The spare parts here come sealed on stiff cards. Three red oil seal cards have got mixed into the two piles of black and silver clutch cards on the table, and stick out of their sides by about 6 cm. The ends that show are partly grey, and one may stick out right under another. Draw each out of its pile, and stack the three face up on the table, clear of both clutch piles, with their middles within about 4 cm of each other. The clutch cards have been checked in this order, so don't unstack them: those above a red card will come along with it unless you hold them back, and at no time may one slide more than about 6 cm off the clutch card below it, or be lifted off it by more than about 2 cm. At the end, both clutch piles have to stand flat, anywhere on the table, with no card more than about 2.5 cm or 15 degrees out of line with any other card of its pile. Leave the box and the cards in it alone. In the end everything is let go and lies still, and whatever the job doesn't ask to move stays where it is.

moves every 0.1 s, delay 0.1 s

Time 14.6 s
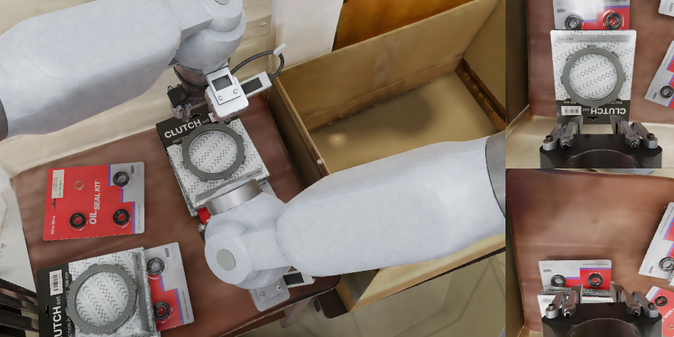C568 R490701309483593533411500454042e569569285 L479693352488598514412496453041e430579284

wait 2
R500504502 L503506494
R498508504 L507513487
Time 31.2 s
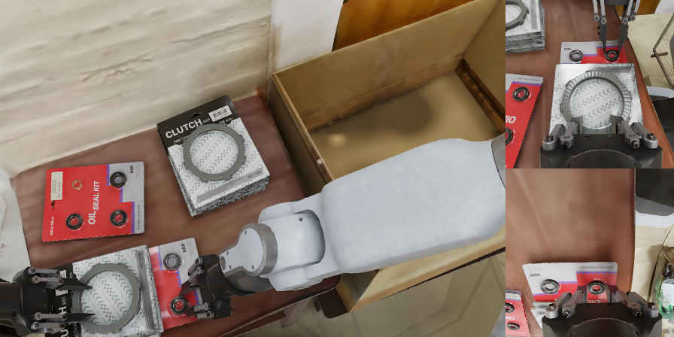C568 R476713278449585487525500403027e582589295 L440710278557581511524497403041e364630187

R539499509e529487475 L497503499
R540500509e527486474 L497503499
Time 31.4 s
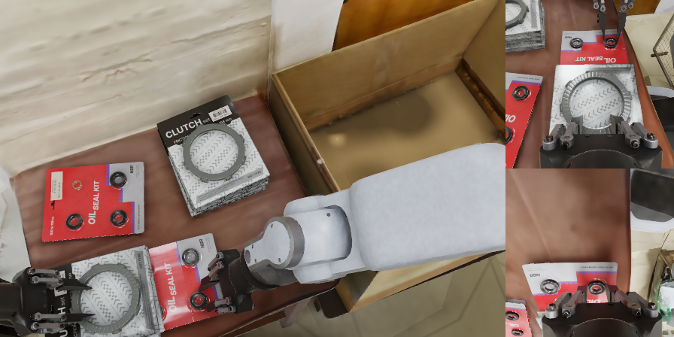C568 R483713280449585487525500403027e588587291 L440710278557581511524496403041e364630187

R540500510 L497502499
R534500509 L498501500
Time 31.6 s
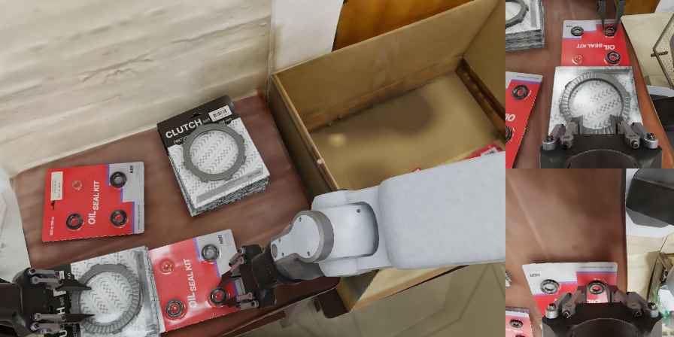C568 R492713282449585487525500403027e594585285 L440710278557582511524496403041e364630187

R527500507 L498501500
R515500503 L498501500
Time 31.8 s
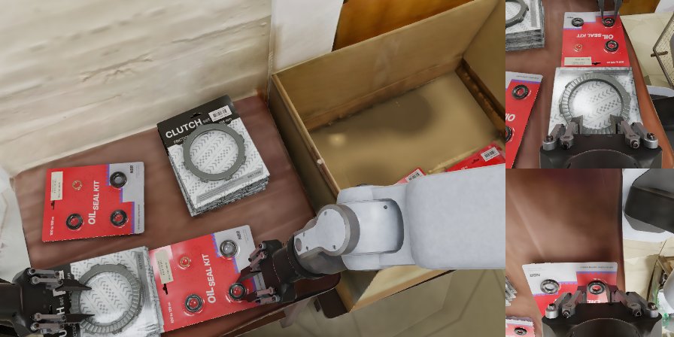C568 R498713283449585487525500403027e599584281 L440710278557582511524496403041e364630187

R504499502e500495496 L498501500
R499499500e496495499 L498501500
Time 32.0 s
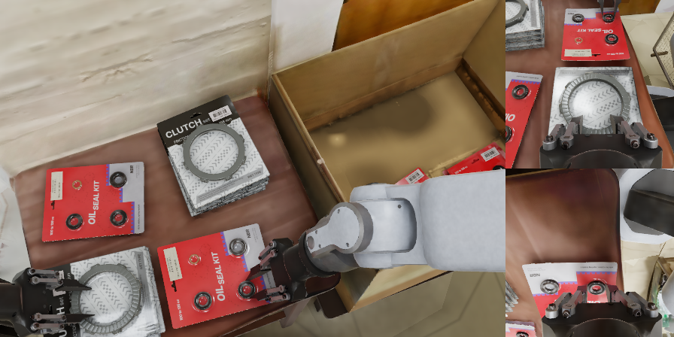C568 R501713284449585487524500403027e601584279 L440710278557582511524496403041e364630187

L498501500
L498501500
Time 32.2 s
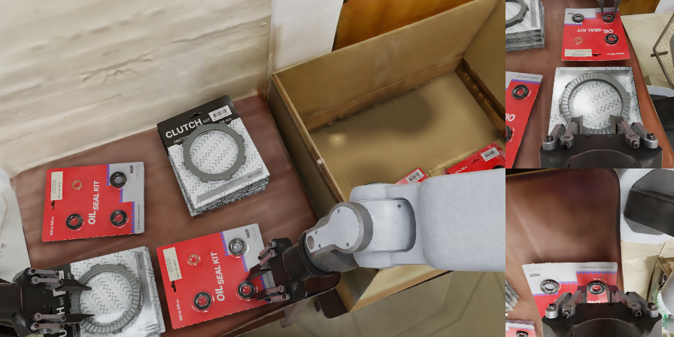C568 R501713284449585487524500403027e600584279 L440710278557582511524496403041e364630187

L498501500
L498501500
L498501500
L498501500
L498501500
L498501500
L498501500
L498501500
L499492500
L500482500
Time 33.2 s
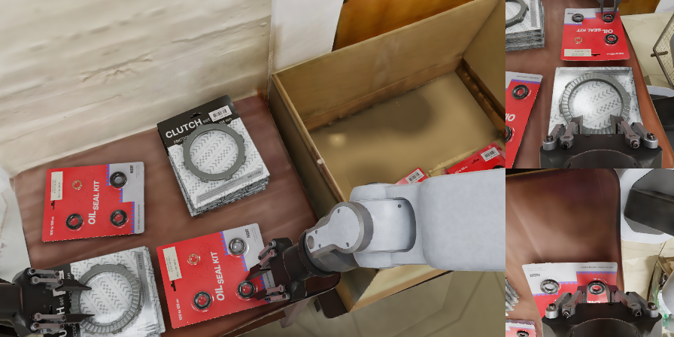C568 R500713284449585487524500403027e600583279 L440710278556582511525496403041e364630187

R499488502 L501478502
R497477504500501500490 L502479502
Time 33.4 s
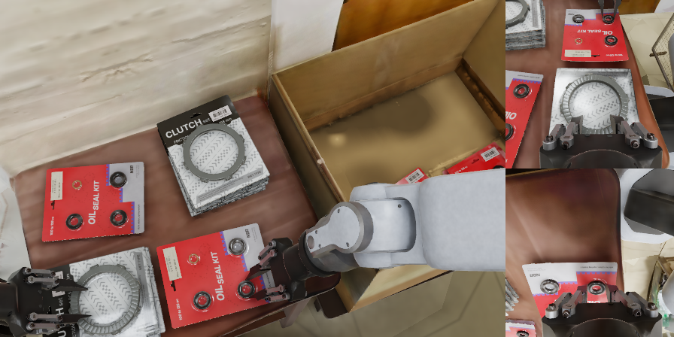C568 R500712284449585487524499403027e600583278 L439707278556582510525495403041e364631186

R484466517501503500490 L499479499
R473461526501503500490 L497477498
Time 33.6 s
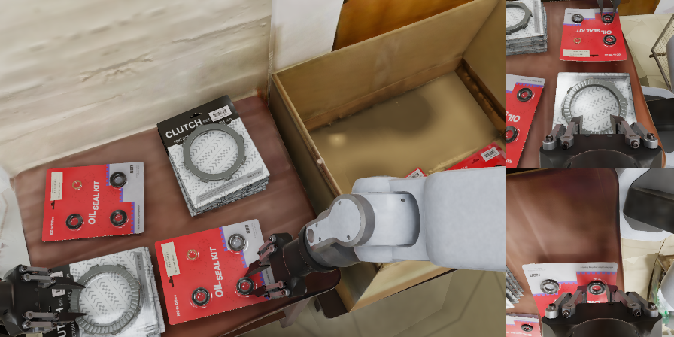C568 R499707285449585487522498403027e600580276 L439703277556582510525495403041e364631185

R460464537502503501490 L495483501
R452470541502504501490e456479513 L494490505
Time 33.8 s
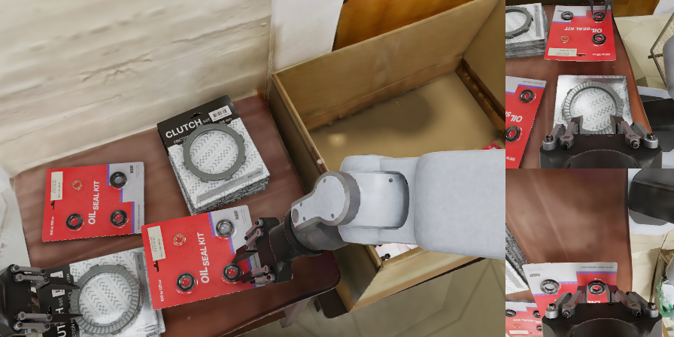C568 R493699291449585488520498402027e596577276 L438700277556582510525495403041e365632184

R445481540501504500490e444482521 L495495504
R442488539502504500490 L498496503
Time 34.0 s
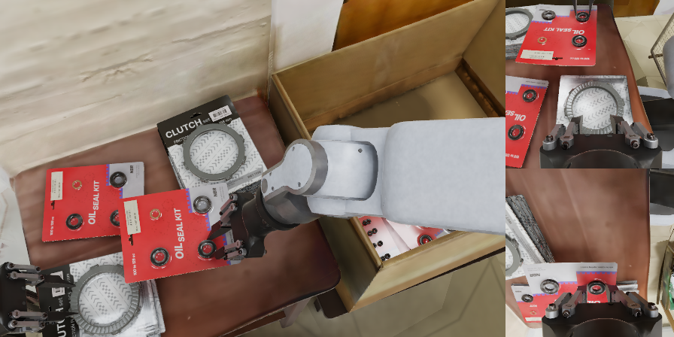C568 R483694298448585490517499401027e587573279 L437699277556582511525495403041e365632184

R441500534501504500490 L501497501
R441508529501504500490 L501497501
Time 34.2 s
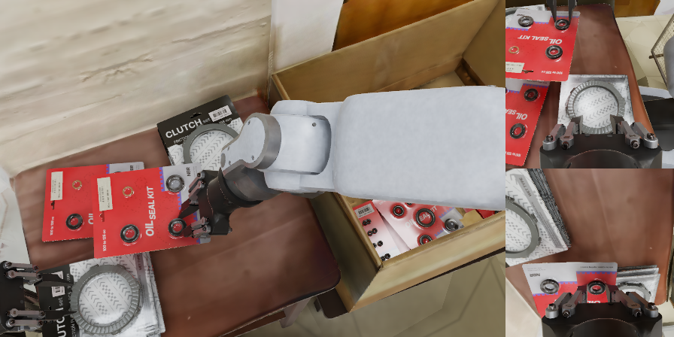C568 R471693306448585493513500401027e576572284 L437699278556582511525495403041e365632184

R447517522 L501497501
R453521516500502501490 L501497501e499495502
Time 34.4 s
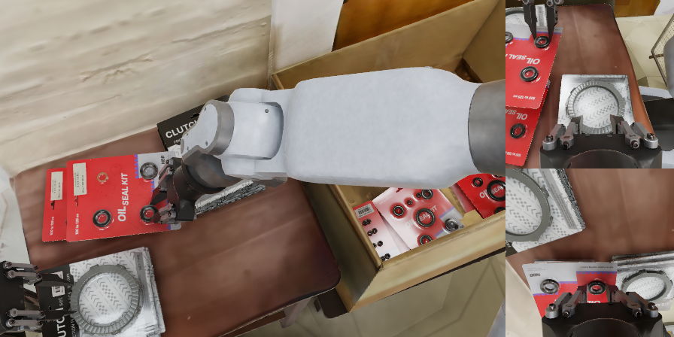C568 R460695311448585494511500401027e566574290 L436698278556582511525495403041e365632184

R463526510 L501498501e499494502
R470528506e480533525
